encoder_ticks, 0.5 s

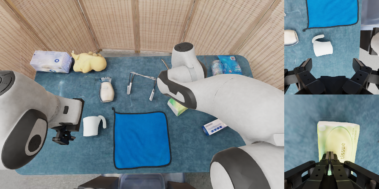R joints 5 29 5 -111 -12 126 23, 561 -172 83, -19 -16 -97, -74 -63 25, 1. L joints 1 -40 1 -154 0 112 44, 322 262 305, -4 -1 -100, -100 -5 4, 85. Camera 241 -3 866, 36 4 -93, 7 -100 -2
2105,2378,2107,786,1913,3487,2308,1,2055,1594,2059,291,2051,3326,2548,85

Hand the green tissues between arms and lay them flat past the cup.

2132,2459,2106,900,1915,3447,2330,0,2055,1594,2059,291,2051,3326,2548,85
